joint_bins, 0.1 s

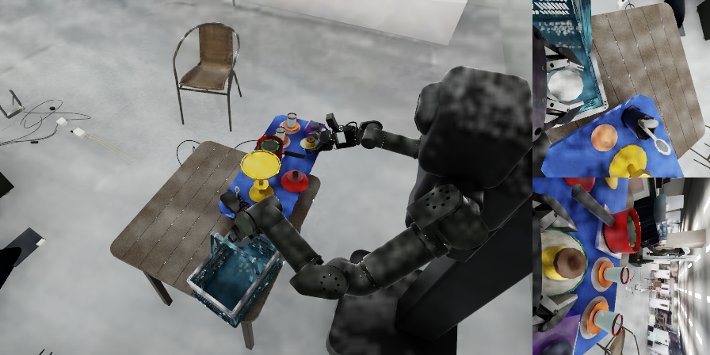R joints 13 -22 -7 -101 -19 21 14, 495 -334 169, 91 18 -37, 20 -98 1, 95. L joints -42 32 -36 -83 41 80 -6, 562 229 178, 36 -19 -91, -45 -89 1, 52. Camera 228 750 1192, 26 -60 -75, -92 -39 0

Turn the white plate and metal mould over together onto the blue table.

127 129 129 131 129 125 128 130 126 127 122 140 133 119 131 25
